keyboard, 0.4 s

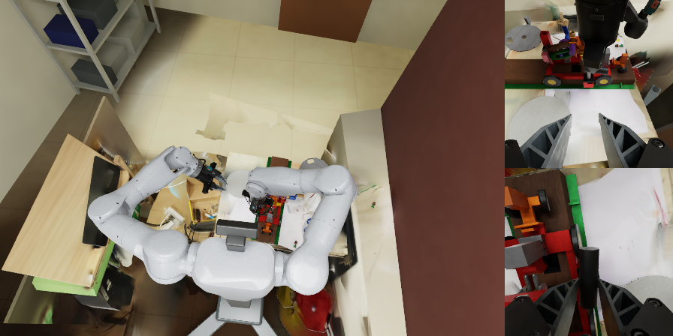R 48 1251 488, 0 100 2, -93 -1 37, 18. L -100 1164 537, 70 70 -13, -19 0 -98, 28. Camera 1355, 2 88 48, 100 -2 0

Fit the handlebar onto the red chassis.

R> a4 f2 w2 e16 x18
